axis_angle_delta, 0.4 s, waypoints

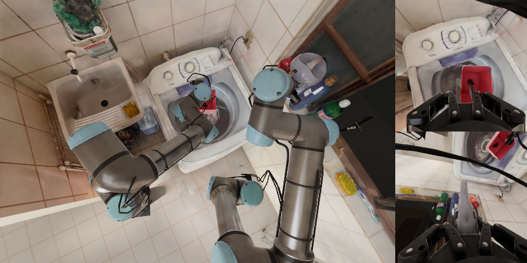R 390 -398 407, 33 -61 -72, 88 47 0, 62. L 543 -107 7, 31 -3 -95, -4 -100 2, 39. Camera 102 -8 993, 24 -7 -97, -10 -99 5

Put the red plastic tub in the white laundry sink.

right position: 0.1 0.0 -0.1; rotation: 0.14 0.03 0.99 0.3; gripper: 2.2
left position: 2.1 0.2 -5.6; rotation: 0.05 0.10 -0.99 3.0; gripper: 3.9
